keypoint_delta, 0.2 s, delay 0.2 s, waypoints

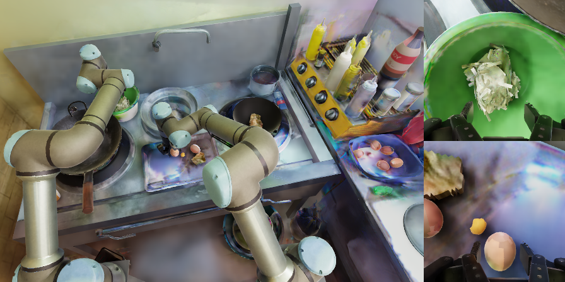R -212 1054 659, 0 100 0, -83 0 -55, 54. L -528 944 953, -2 98 19, -100 0 -7, 68. Camera 1085, -2 83 56, 100 2 0

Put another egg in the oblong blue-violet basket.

R501504499494500500502500504 L500442499505500502495500502
